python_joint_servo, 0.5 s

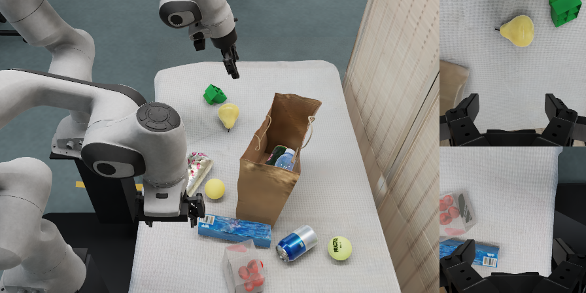R joints -1 -40 1 -154 0 114 45, 329 -247 289, -2 -1 -100, -100 -1 2, 85. L joints 5 -22 2 -148 8 144 135, 474 309 284, 30 10 -95, -2 99 10, 72. Camera 444 -735 1108, -1 66 -75, 100 2 0
right.servo_j([-0.010, -0.693, 0.017, -2.693, 0.005, 1.985, 0.779])
right.gripper.move(0.085)
left.servo_j([0.079, -0.385, 0.028, -2.586, 0.136, 2.508, 2.360])
left.gripper.move(0.072)

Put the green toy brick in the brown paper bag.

left.servo_j([0.129, -0.343, 0.120, -2.603, 0.097, 2.488, 2.398])
